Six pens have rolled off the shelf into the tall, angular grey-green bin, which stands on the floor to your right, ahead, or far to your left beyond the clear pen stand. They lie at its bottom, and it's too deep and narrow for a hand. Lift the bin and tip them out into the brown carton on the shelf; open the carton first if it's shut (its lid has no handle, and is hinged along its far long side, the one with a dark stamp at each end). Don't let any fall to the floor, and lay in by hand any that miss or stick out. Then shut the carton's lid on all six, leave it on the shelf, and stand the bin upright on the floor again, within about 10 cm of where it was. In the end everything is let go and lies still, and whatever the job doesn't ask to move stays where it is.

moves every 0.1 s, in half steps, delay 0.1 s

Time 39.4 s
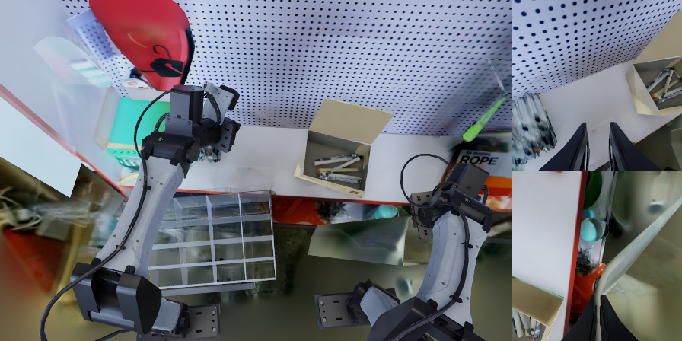C566 R601695302520595524510523403004 L488663351546565560585486449016

R576544490485506460496 L569514540516520491500
R581538493486506456496 L567510542518520491487
R583538494489506453496 L570502543522522488487
R589554491487508450496 L584506550524526487500
R577538488486508456496 L571504539520522489500
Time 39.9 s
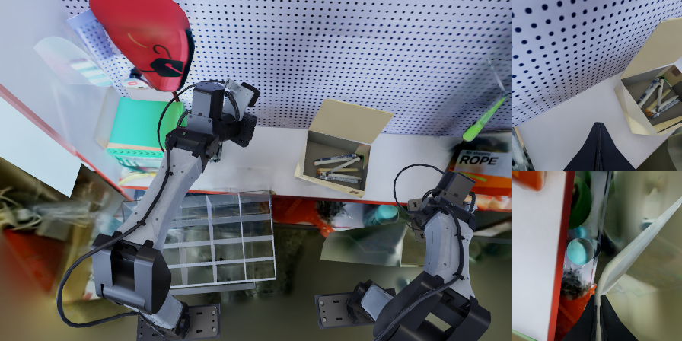C566 R608709301531593519509517402004 L500668358556559558578486439000

R580532491485508452496 L571496541524522487500
R585532494488508449496 L576484544527522486500
R590546488485510446496 L588488551531526485500
R577532486485510452496 L572490539526522489500
R579526487486510448496 L572494537525522487500
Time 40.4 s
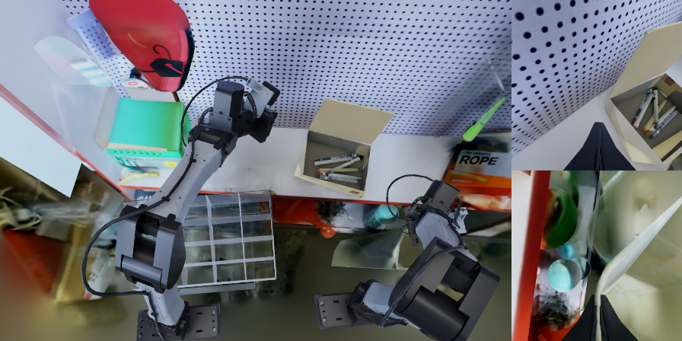C566 R615724300542590512508510401004 L513673364566551555569487429000

R585526492487510443496 L574490538527522486500
R586536489484510442496 L584490544531524483500
R575522486484510448496 L571494535525522487500
R570508490486510448496 L563494527524520487500
R567496496490508447496 L552486525524518487500
